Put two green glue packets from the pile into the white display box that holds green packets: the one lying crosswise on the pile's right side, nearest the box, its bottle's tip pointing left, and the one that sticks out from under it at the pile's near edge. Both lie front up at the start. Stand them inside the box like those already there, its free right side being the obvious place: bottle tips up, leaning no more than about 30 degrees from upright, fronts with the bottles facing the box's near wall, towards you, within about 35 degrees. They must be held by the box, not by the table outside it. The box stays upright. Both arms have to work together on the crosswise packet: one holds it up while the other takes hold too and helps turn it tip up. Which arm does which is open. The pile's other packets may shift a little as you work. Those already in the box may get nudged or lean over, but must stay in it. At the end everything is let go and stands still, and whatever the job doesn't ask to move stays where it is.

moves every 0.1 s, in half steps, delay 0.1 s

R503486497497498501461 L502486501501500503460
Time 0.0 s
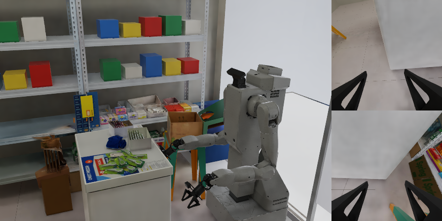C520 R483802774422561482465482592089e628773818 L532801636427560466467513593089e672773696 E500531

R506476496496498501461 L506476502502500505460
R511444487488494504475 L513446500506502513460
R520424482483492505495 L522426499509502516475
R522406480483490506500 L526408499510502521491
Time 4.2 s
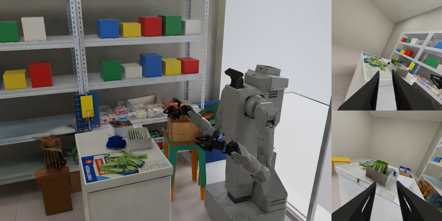C520 R499688743425490435438476575049e603768825 L543686633403478502512456589030e657772683 E500531

B519506500
B519506500
B520507500
B520507500
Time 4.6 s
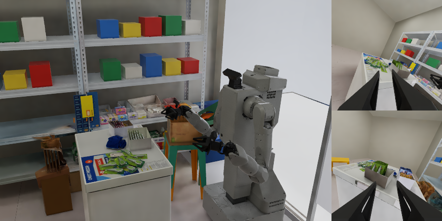C520 R495688741425490435438476575049e599768823 L539686630403478502512456589030e653772680 E500531

B520507500
B519506500
B519506500
B519506500
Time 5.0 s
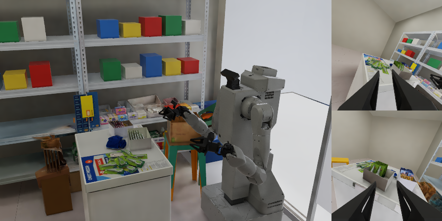C520 R490688737425490435438476575049e594768819 L534686627403478502512456589030e649772677 E500531

B519506500
B519506500
B519506500
B519506500
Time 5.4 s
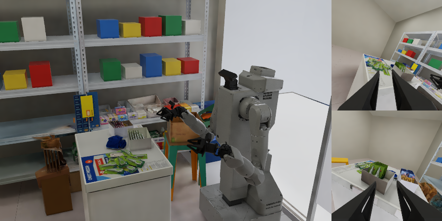C520 R487688735425490435438476575049e591768817 L531686624403478502512456589030e645772674 E500531

B519507500
B520507500
B520507500
B520506500
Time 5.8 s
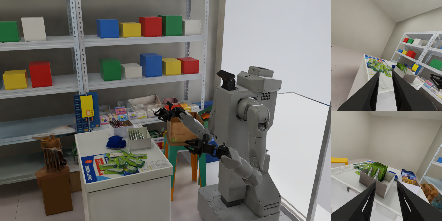C520 R483688732425490435438476575049e587768814 L527686621403478502512456589030e641772671 E500531

B519506500
B519506500
B519506500
B519506500
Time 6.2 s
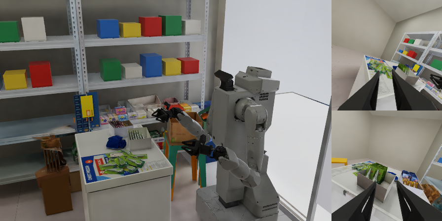C520 R479688729425490435438476575049e583768811 L523686619403478502512456589030e637772668 E500531

B519506500
B519506499
B519506499
B515505500
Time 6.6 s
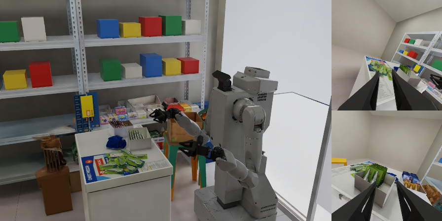C520 R474688726425490435438476575049e579768808 L518686615403478502512456589030e633772666 E500531

B510504500
B505503500
hold
hold
